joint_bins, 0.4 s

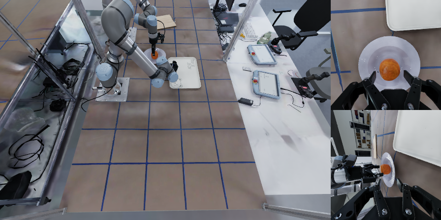R joints 74 -69 119 -85 -41 -63, 396 -139 93, -32 87 -37, 13 -35 -93, 50. L joints -121 -101 -121 -49 90 -30, 336 15 69, 0 0 -100, -2 -100 0, 81. Camera 420 -1115 1005, 2 48 -88, 100 -1 2

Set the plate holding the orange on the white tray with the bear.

129 128 129 126 129 129 156 115 178 111 94 128 129 254
